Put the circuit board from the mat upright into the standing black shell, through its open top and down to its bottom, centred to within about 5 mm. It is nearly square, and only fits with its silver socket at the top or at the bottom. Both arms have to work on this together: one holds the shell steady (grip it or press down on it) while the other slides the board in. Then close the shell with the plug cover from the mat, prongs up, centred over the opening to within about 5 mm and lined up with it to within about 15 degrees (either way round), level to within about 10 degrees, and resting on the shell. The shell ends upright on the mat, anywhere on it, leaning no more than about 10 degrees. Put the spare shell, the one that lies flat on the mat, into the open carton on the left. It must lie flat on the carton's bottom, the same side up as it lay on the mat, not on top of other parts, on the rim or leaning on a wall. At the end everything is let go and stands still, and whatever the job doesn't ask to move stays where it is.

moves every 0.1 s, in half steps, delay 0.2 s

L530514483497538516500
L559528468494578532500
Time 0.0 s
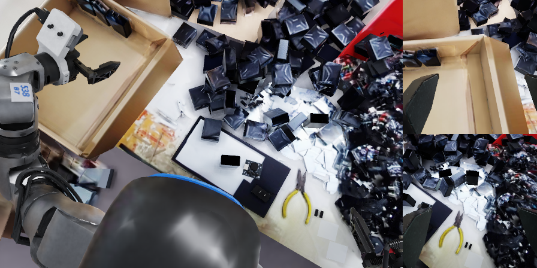C578 R570629249490557581599503511082e553627191 L453636318552562559578496437082e427626257

L580540456491604541500
L585544453491610541500
L582546449492610543500
L575550450493610545500
L569556450500608547500
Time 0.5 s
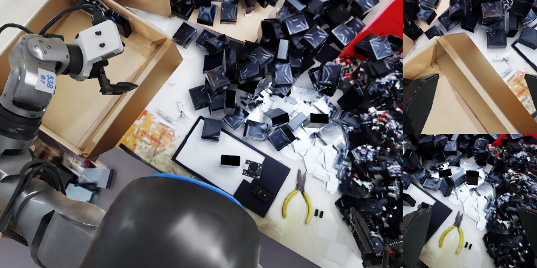C578 R570629249490557581599503511082e553627191 L465640312561575527534506406082e424619261

L565560451504608547500
L563562452513608542493e559494551
L563558456522608537493e564492547
L564560454529610532491
L569560456533610526494
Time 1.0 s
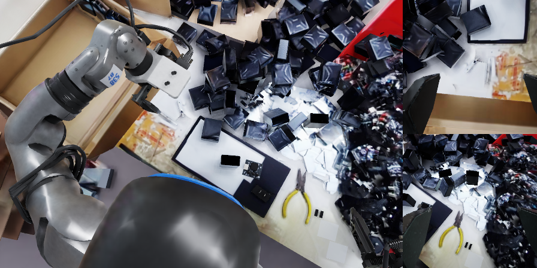C578 R570629249490557581599503511082e553627191 L485651300534592482442506419078e437616275

L566556466536606523491
L565552473535602519494
L552546484531584515495e569488520
L542544491525566510500e557482516
L527542499517544507500
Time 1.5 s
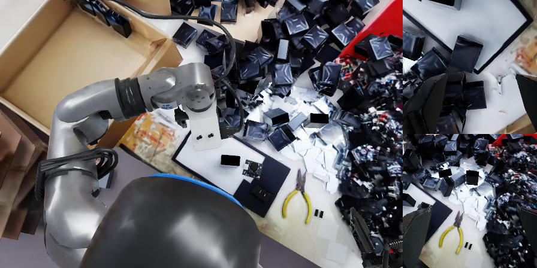C578 R570629249490557581599503511082e553627191 L501664289505599488401503488065e453618281

L523542500511532502500
L514520510508516499500
L510506509506508500500
L507496508
L509494507
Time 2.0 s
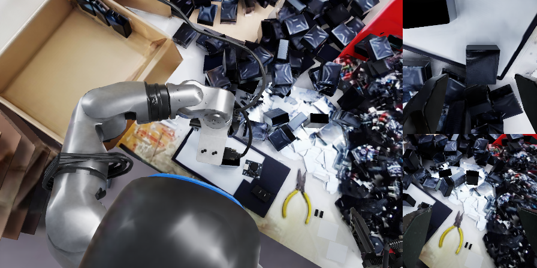C578 R570629249490557581599503511082e553627191 L505673288499600497401499516063e461618283

L509492507
L509492507
L506494506
L503496503
L503496501
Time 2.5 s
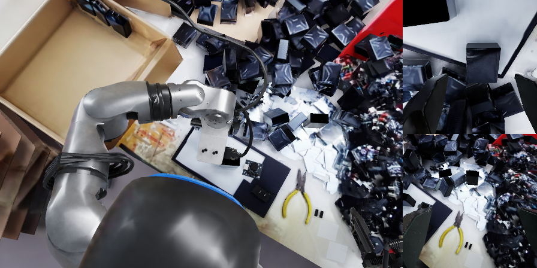C578 R570629249490557581599503511082e553627191 L506673288498600498402499517063e462618283

L503498501
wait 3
L497534503
L493568509
L486578509
L484568508
L486550503
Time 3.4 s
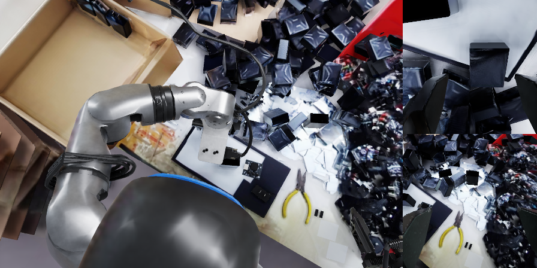C578 R570629249490557581599503511082e553627191 L507678290501600499402501517063e463619282

L489540500
L490524497499498503487
L492514496499498503487
L492508496499498503472
L492508496499500503478
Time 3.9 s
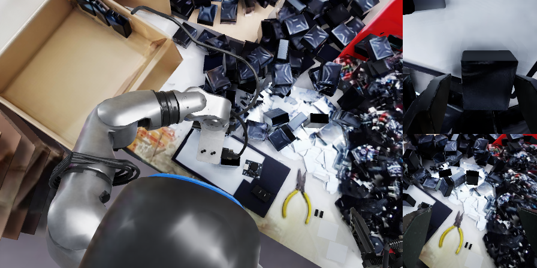C578 R570629249490557581599503511082e553627191 L506686291500600499401500517058e465623280

L492508496499500503488
L492508496499500503488
L480470499499498503488
L469430503
L454402502497484499490
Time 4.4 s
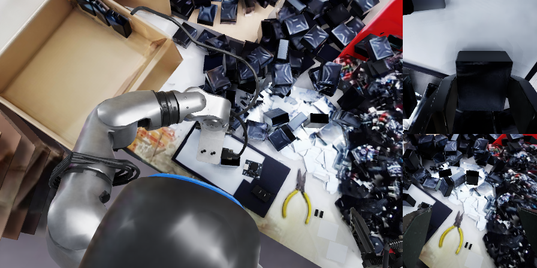C578 R570629249490557581599503511082e553627191 L505686291500600500401500517042e464622280

L449392501496472495490
L422398507496450495490
L410402509496436495490
L397424514498422494490
L392444513496416495490
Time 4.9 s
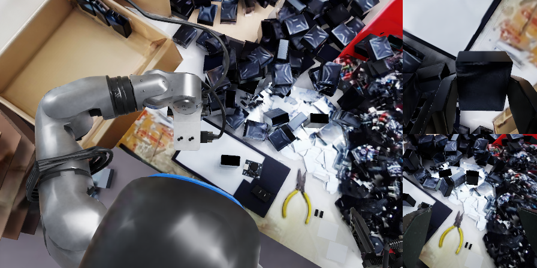C578 R570629249490557581599503511082e553627191 L489667295498600501400498493042e447613281

L387468517498410494490e424450449
L384482520498406494490e439454448
L380496522498402494490
L377500523498400494490
L381510530501402496490
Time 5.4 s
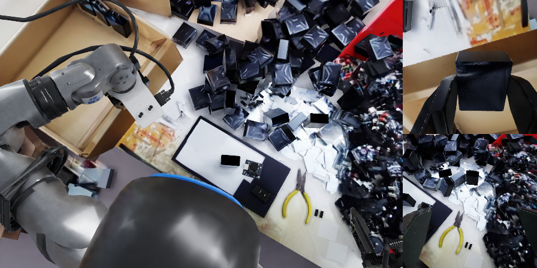C578 R570629249490557581599503511082e553627191 L464657300498600500423499437042e429603271

L385522528501408497490
L399554526499420498490
L406576521500428500490
L421598518500442500490
L431604514503452501490
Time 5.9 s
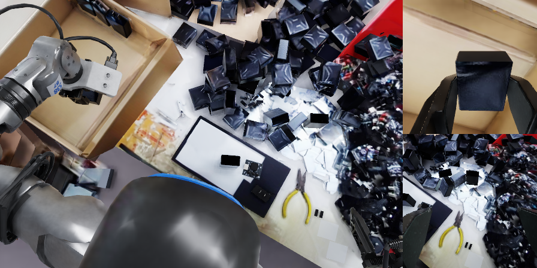C578 R570629249490557581599503511082e553627191 L437664305500600498485498401042e424602266

L448584510503466501490
L457562505501476504490
L471542502501488502490
L478538499501494502490
L480520497
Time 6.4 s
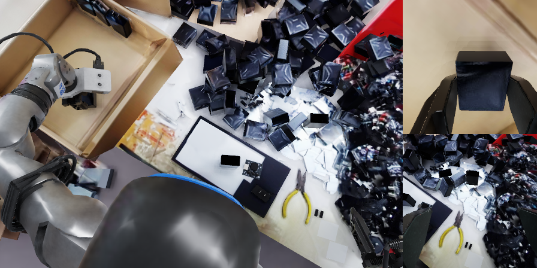C578 R570629249490557581599503511082e553627191 L429684308502600499512498401042e429613269

L482508496
L487506492
L487504492
L488504491
L487504492
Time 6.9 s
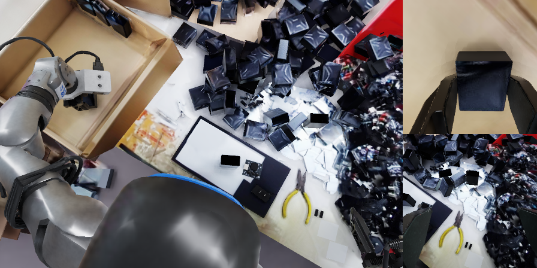C578 R570629249490557581599503511082e553627191 L428687309503600500513500401042e431616270

L488504491
L488504491
L488504491
L488504491
L488504491497498503521
L491504493497498503521
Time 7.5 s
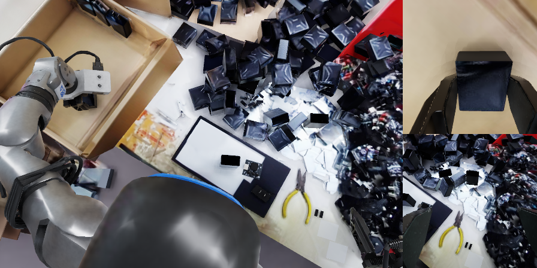C578 R570629249490557581599503511082e553627191 L428687309503600500513500401042e431616270

L492498494499498503514
L498492501
R488520515494484496495e503486486 L502448499
R477538530488466491495e510480488 L506406500
R465550540486454490492 L533376492500506489500
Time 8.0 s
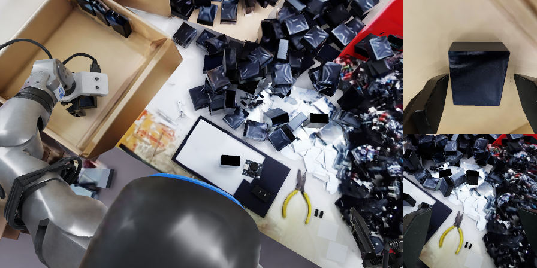C578 R570629250489558581599503511081e553627191 L426686307500600499514499401062e429614269

R465552544488452490494 L570374481501512478500
R466556542485452488491 L599392467500516477500
R470556541486452486494 L619410458502516476500
R469556539485454486491 L642446447499518475494
R469558539485454486494e538480540 L654472438500516477494
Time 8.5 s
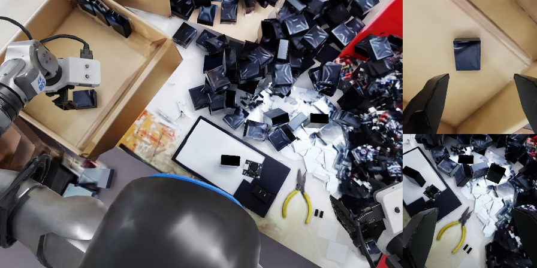C578 R564639257470567568592499540070e557624192 L430663305504600500511500401062e422599263

R469558539485454486491e538480548 L657498433501514468493
R469558537485452486494 L652510431501512461500
R469556537485454488492 L645526431499506445500
R470558534485454486494 L643536432499504432500
R466558523483456483492 L640540435501500421500e495572485
